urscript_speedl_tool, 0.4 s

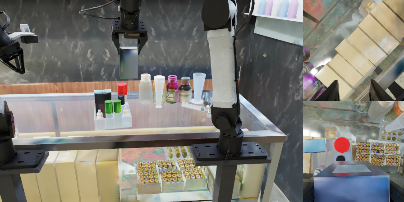R -75 152 788, -10 93 36, 98 4 18, 61. L -428 206 758, 24 93 28, 74 1 -67, 33. Camera 409, 0 39 92, 100 0 0

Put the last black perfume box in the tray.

speedl(in_tool([-0.021, -0.110, 0.004, 0.04, 0.00, -0.06]), a=5) # right
rq_move(102) # right
speedl(in_tool([0.000, 0.000, 0.000, 0.00, 0.00, 0.00]), a=5) # left
rq_move(172) # left
